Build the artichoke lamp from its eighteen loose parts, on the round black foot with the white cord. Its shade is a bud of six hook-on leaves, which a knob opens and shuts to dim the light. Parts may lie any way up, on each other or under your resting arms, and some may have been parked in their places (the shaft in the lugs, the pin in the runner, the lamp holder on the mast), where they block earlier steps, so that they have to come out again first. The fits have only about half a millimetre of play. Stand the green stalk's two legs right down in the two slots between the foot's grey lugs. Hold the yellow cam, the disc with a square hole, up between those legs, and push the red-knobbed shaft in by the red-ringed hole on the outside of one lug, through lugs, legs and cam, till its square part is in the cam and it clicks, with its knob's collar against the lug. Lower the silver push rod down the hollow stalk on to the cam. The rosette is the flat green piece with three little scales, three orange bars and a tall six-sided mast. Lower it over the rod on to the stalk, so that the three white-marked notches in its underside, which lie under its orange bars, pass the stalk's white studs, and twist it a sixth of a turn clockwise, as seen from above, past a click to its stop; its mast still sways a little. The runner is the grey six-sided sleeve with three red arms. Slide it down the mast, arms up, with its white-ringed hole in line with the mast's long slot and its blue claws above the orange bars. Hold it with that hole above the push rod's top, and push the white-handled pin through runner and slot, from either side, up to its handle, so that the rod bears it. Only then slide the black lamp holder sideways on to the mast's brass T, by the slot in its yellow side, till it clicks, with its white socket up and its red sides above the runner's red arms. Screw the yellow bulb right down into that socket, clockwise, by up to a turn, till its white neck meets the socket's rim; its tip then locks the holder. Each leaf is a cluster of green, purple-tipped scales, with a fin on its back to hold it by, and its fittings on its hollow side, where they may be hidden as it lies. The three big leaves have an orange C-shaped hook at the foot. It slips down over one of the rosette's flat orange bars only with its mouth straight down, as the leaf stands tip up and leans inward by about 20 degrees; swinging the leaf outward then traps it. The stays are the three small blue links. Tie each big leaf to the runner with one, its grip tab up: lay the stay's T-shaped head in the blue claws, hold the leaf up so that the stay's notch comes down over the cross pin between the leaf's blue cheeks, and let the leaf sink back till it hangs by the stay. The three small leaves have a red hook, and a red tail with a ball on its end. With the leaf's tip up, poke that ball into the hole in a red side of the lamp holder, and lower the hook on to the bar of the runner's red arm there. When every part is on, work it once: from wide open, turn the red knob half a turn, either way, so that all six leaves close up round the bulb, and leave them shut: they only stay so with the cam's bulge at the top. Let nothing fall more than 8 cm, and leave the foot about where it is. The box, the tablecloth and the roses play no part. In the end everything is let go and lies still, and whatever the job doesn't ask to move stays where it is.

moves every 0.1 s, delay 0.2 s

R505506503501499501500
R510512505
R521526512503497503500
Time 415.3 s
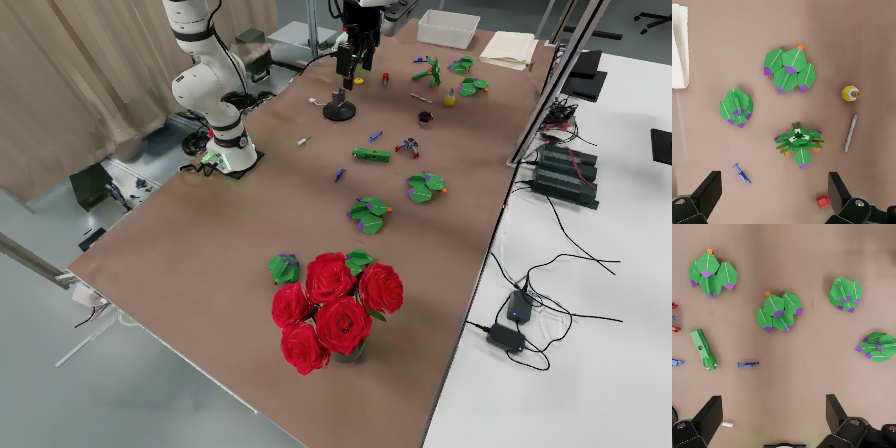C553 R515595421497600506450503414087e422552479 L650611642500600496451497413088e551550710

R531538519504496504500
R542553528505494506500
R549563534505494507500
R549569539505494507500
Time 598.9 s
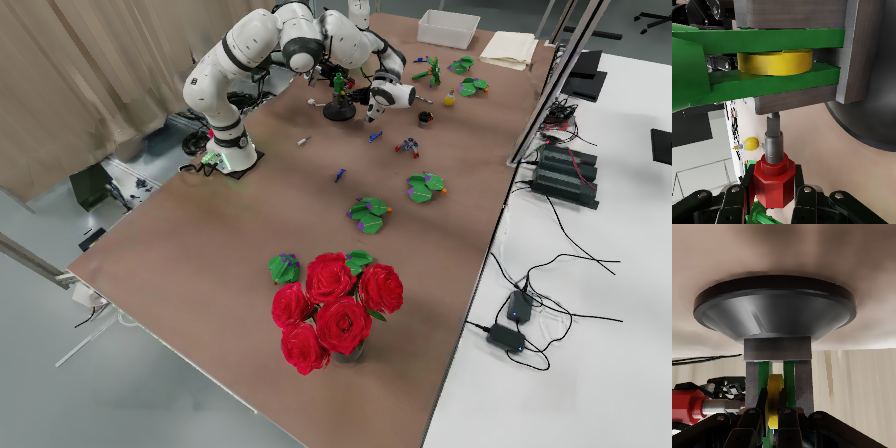C553 R507696577426534559437500422012e475598495 L521695599586542472465590526033e478575694

L500502501
L500502501
L500502501
L500502501
L500502501
L500502501
L500502501
L500502501
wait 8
L498501497
L497501495
L496501493
L494501491
L495500491
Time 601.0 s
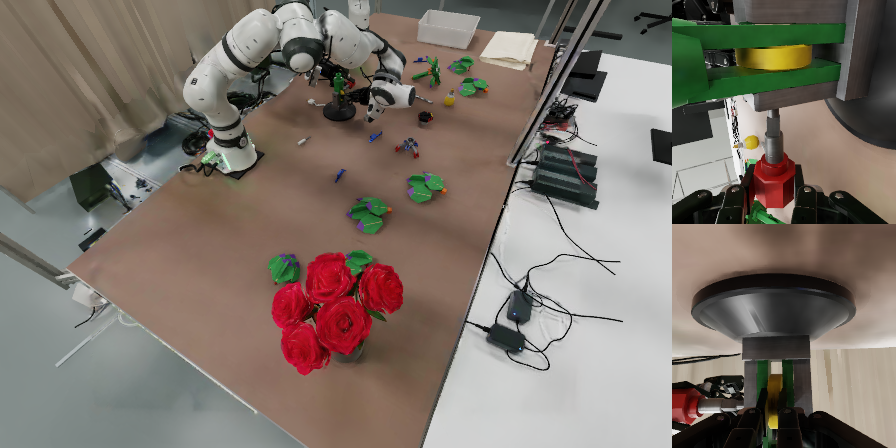C553 R507696577426533559438499422012e475598495 L521695599586542472464590526033e478575694

L496500491
L498500492
L498500493
L498501493
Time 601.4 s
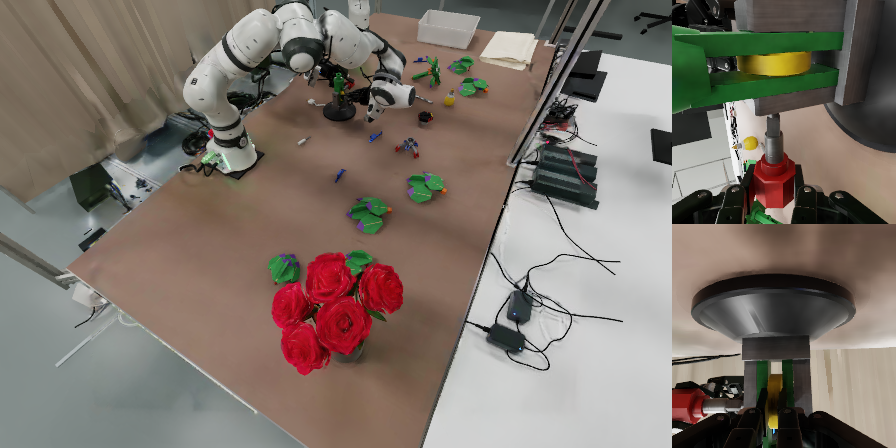C553 R507696577426533559438499422012e475598495 L520695598586543472464590525033e478576694

L498501493
L498500493
L498500493
L498500493
L498500493
L498500493
L499500494
L500499495
L500499497
hold
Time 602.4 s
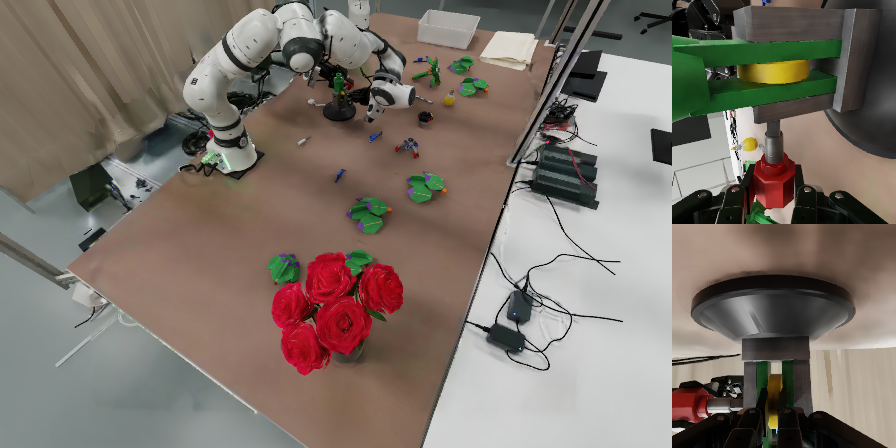C553 R507696577426533559438499422012e475598495 L519695597586542472464590525033e477576694

hold
hold
hold
hold
hold
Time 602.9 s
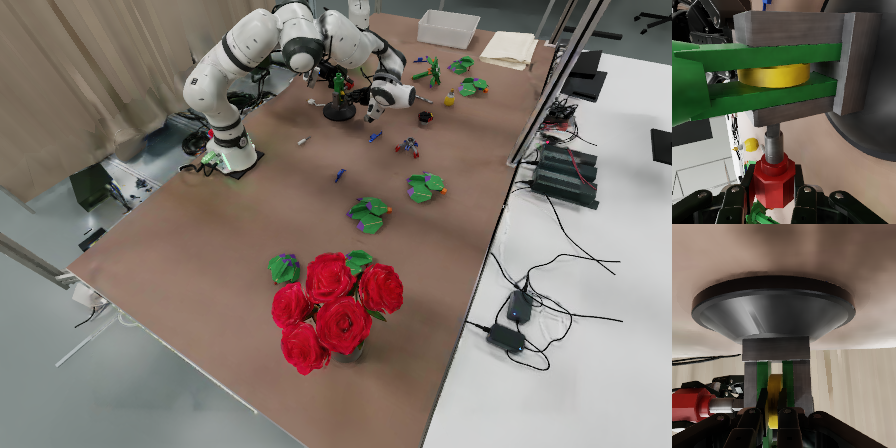C553 R507696577426533559438499422012e475598495 L519695597586542472464590525033e477577694

L498500495
L496500492
L494500490
L493500489
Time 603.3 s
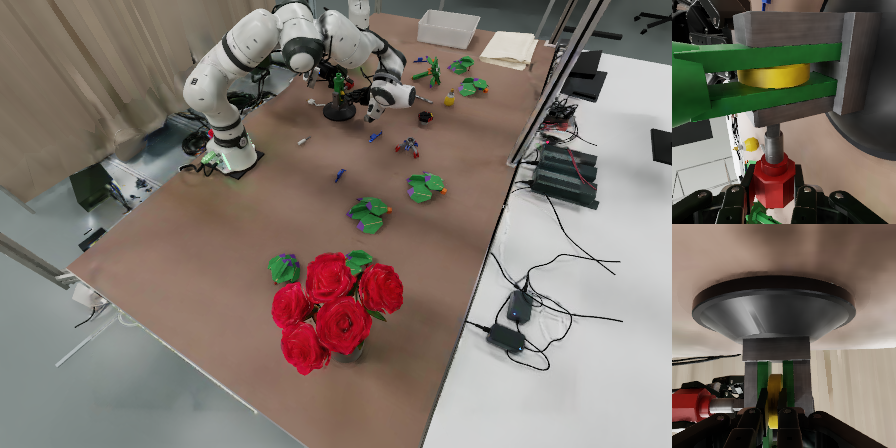C553 R507696577426533559438500422012e475598495 L519695597587542473464590526033e477577693

L492500488
L492500489
L493500491
L493500490
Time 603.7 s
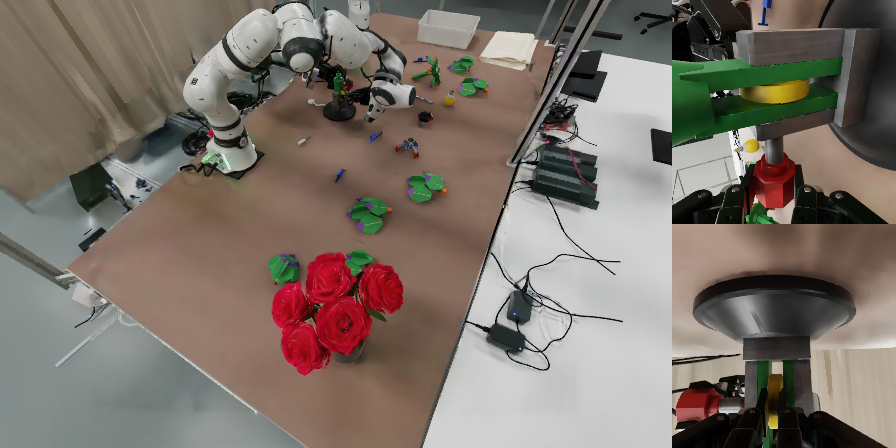C553 R507696577426533559438500422012e475598495 L518695595587542474464590526033e476578692

L492501488
L493501490
L494501492
L494500493
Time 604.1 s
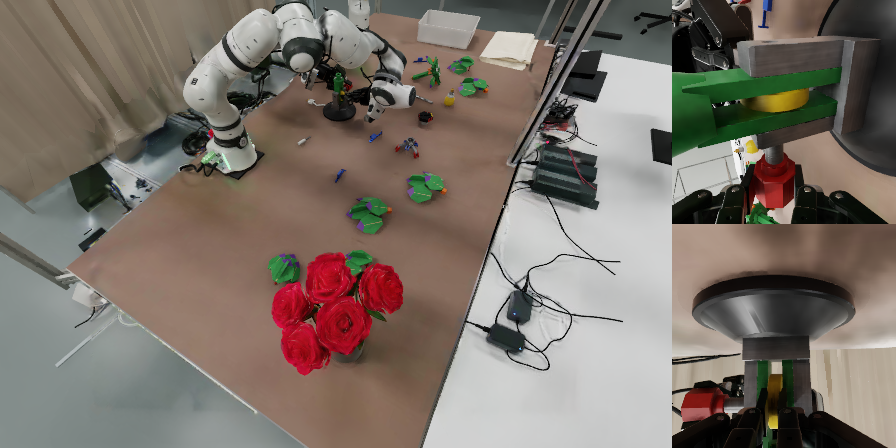C553 R507696577426533559438500422012e475598495 L517695594587542474465590526033e476579692

L494500493
L494500493
L494500493
L494500493
L494500493
L495500493
L496500494
